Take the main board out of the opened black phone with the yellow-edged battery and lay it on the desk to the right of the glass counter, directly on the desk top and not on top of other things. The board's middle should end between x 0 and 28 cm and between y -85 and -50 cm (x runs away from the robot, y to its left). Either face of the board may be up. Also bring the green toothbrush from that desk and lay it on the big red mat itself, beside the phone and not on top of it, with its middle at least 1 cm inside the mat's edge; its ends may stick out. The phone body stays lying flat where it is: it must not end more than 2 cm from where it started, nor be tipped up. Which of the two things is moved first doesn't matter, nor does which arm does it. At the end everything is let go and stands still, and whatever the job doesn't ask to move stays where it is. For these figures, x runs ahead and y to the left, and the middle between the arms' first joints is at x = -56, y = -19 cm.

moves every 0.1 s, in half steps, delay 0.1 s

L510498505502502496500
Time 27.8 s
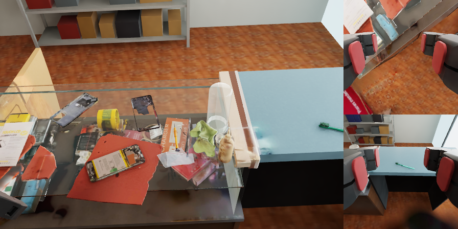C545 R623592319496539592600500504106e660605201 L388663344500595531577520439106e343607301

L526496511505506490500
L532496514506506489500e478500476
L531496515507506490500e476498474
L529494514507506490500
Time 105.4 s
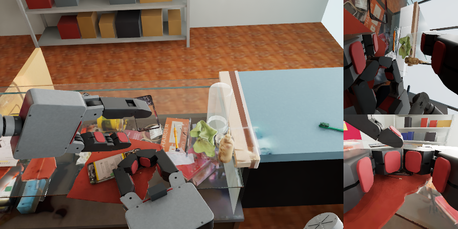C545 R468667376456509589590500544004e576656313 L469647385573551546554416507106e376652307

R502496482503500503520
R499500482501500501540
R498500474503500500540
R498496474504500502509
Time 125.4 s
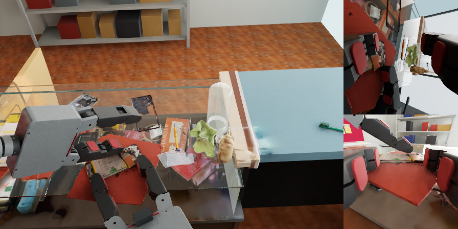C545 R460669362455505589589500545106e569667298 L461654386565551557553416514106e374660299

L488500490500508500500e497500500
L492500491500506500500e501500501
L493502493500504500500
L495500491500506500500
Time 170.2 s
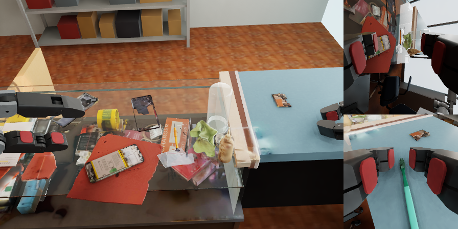C545 R609665402424551541548501588050e650586311 L432631371575551542555416504106e355638304

R500502500500500500492
R500502500500500500492
R500502500500500500492
R497502503500500500495
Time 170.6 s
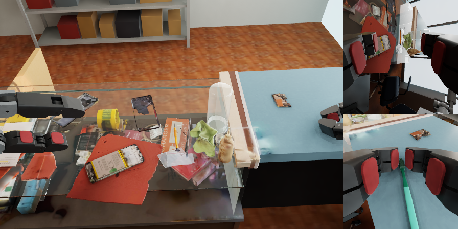C545 R609665402424551541548501588028e650586311 L432631371575551542555416504106e355638304

R494500503500500500492
R493500504500500500496
R491500505500500500492
R493500504500500500496
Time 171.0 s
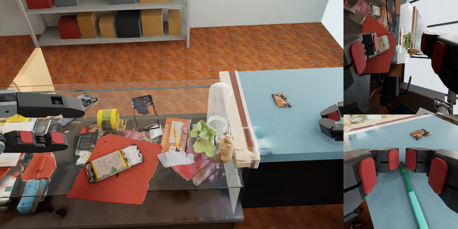C545 R608665403424550541548501588005e650586311 L432631371575551542555416504106e355638304

R496498501
R499496501
R500494503500500500506
R501484501
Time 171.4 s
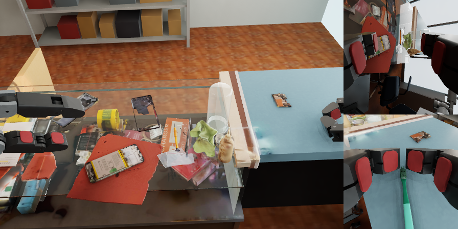C545 R607664403424550541548501588002e649585311 L432631371575551542555416504106e355638304

R500474500
R500484500
R500484500
R500476500
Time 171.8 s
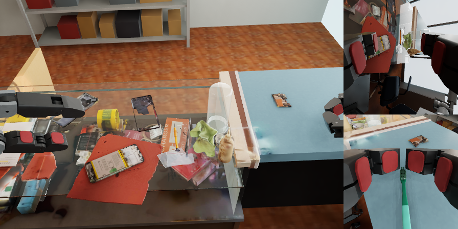C545 R607661404424550541548501588002e649583311 L432631371575551542555416504106e355638304

R500472500
R500482500
R500494500
hold
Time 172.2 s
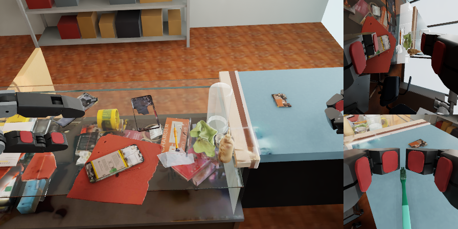C545 R607657404424550541548501588002e649581310 L432631371575551542555416504106e355638304

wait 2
R497492500
R494486497
R493478495
R493474495
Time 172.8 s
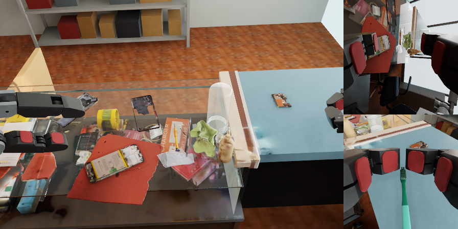C545 R606654403424550541548501588002e649579309 L432631371575551542555416504106e355638304

R494478497501498499500
R494478497
R492476494
R490474495
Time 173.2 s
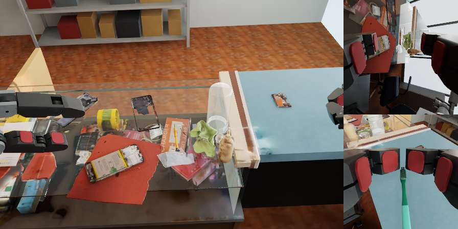C545 R605649402424550541547500588002e648576307 L432631371575551542555416504106e355638304

R492476497
R493476495501498501500
R489476494
R488478492
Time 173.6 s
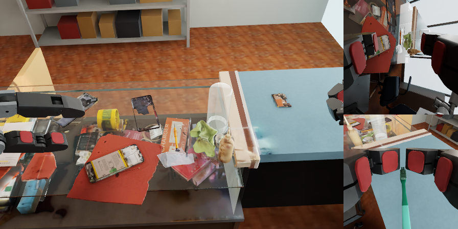C545 R603645401423550540547500589002e648572305 L432631371575551542555416504106e355638304

R489474494
R490476495
R486480494500498500500
R485480492e490486498
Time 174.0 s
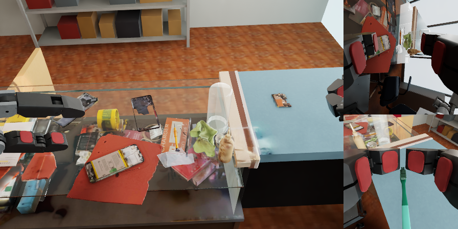C545 R600639400423549540546500589002e647568303 L432631371575551542555416504106e355638304

R483480491500498500500
R482478492
R482478492500498500500
R482476492
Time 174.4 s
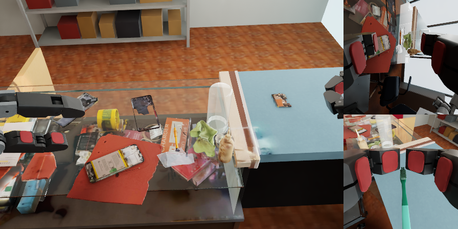C545 R596635398422549539545500590002e645565302 L432631371575551542555416504106e355638304

R490488495
R489490494500498500500
R482486492500496500500
R479484492
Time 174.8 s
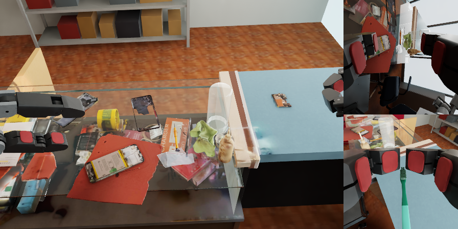C545 R594632396422550538544500590002e644562300 L432631371575551542555416504106e355638304

R478486491500498500500
R479484489
R481484491500496500500
R479484492
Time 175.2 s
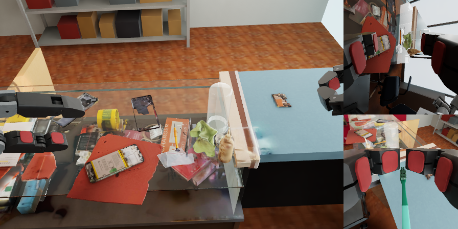C545 R589628394421549536541500591002e643559298 L432631371575551542555416504106e355638304

R485490492
R483490494500498500500
R479490492
R476490489500496500500
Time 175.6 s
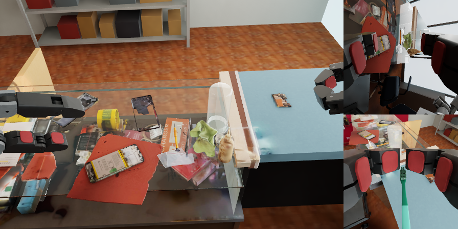C545 R585626392420549535540500592002e641557297 L432631371575551542555416504106e355638304

R476488489
R476490489
R476488492500498500500
R476488492500496500500e482490501
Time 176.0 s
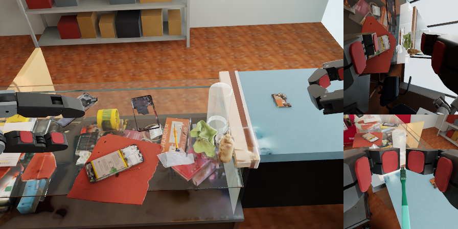C545 R580624390420549533538500593002e639554295 L432631371575551542555416504106e355638304

R481492491
R481492491500496500500
R478492491
R474494489500496500500
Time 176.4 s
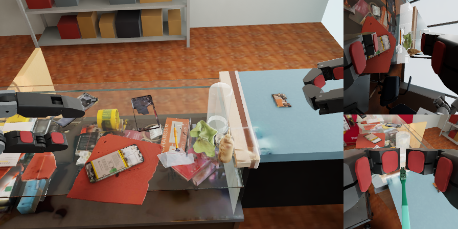C545 R576622388419550531536500593002e637552295 L432631371575551542555416504106e355638304

R475494491
R475494491500496500500
R475492491
R475494491500496500500
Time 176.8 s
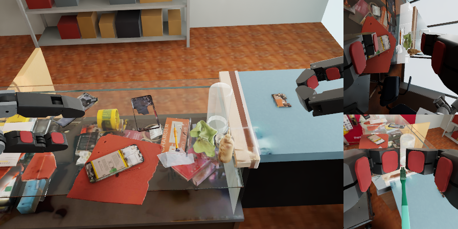C545 R571621386418550529534501594002e635550295 L432631371575551542555416504106e355638304

R481494491
R481496491
R476498492500496500500
R475496491
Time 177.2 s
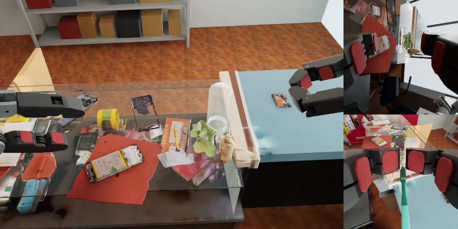C545 R566620384418550527531500595002e633548293 L432631371575551542555416504106e355638304

R474498489500496500500
R474496489
R475496491500496500500
R475496491
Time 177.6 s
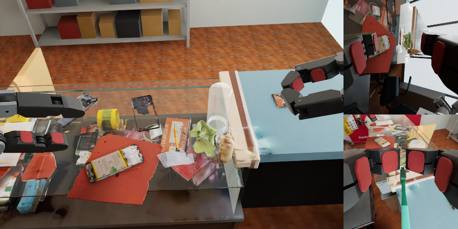C545 R560620382417550525529501596002e631547293 L432631371575551542555416504106e355638304

R480498494500498500500
R482500492501496499500
R478500491
R473500492500496500500
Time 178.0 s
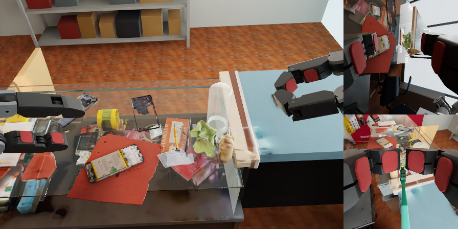C545 R556619380417550523527500596002e629546293 L432631371575551542555416504106e355638304

R473498492500494500500e486498508
R474498489
R474500489500496500500
R475500491
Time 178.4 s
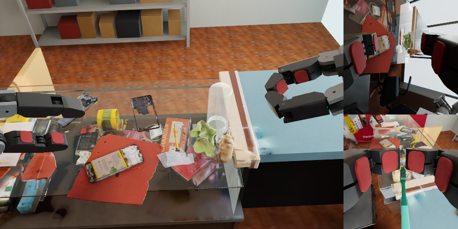C545 R550619378416550520524500597002e626545293 L432631371575551542555416504106e355638304

R483498494500498500500
R480500494500496500500
R476502492
R475502491500496500500
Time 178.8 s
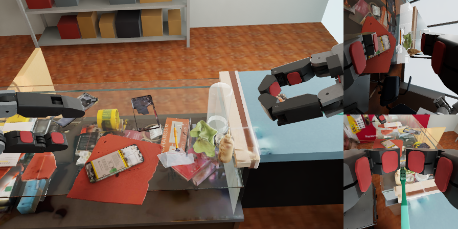C545 R546619376415550518521500598002e624544293 L432631371575551542555416504106e355638304

R475500491500494500500
R473500492
R472502490500496500500
R472502490
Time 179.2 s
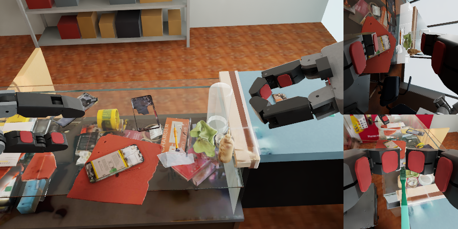C545 R540619374415550516518501598002e622544294 L432631371575551542555416504106e355638304

R483500494
R483502494500496500500
R476502492
R473502492500496500500
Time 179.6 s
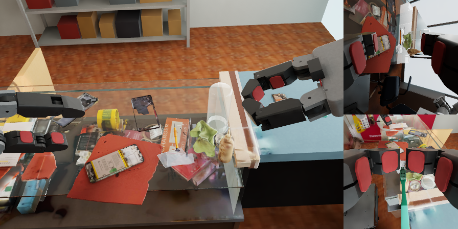C545 R536620373415550514516500599002e620543294 L432631371575551542555416504106e355638304

R473502492500494500500
R472500490
R473502492500496500500
R473502492
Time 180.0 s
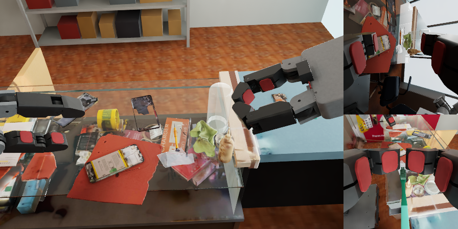C545 R530620371414550511513500599002e617543295 L432631371575551542555416504106e355638304

R485500495
R485502495500496500500
R476502492e480502508
R472502490500496500500
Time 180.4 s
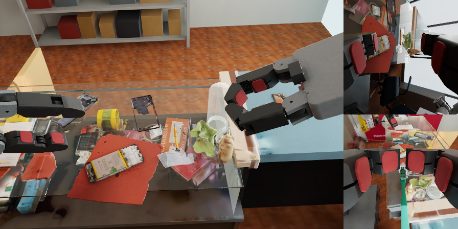C545 R526620370414550509511500599002e615543296 L432631371575551542555416504106e355638304

R472502490
R473502492500496500500
R473502492500494500500
R473502492
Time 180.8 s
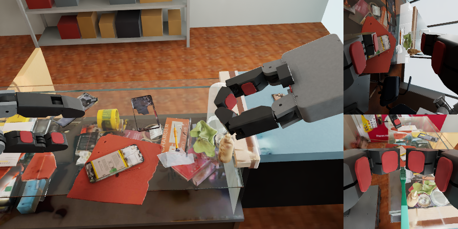C545 R520621368414550507508500600002e611543297 L432631371575551542555416504106e355638304

R485502495
R483500494500498500500
R476502495500496500500
R472502493
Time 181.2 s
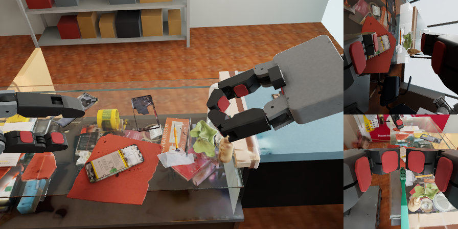C545 R516621366414550505506500600002e609543298 L432631371575551542555416504106e355638304

R473504492500496500500
R473502492
R473502492500496500500
R473502492500496500500
